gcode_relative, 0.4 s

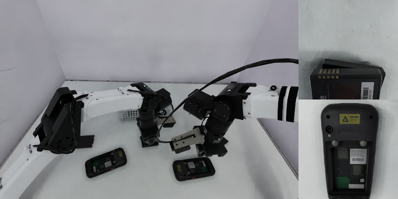R 194 -172 110, -3 8 -100, 98 18 -1, 0. L 311 4 30, 3 -7 -100, -93 -36 0, 50. Camera -86 4 589, 76 0 -65, 2 -100 2

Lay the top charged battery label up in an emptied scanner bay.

T2 G91 G1 X-5.2 Y9.3 Z34.8 A-3.3 B-3.1 C0.7 S38.7
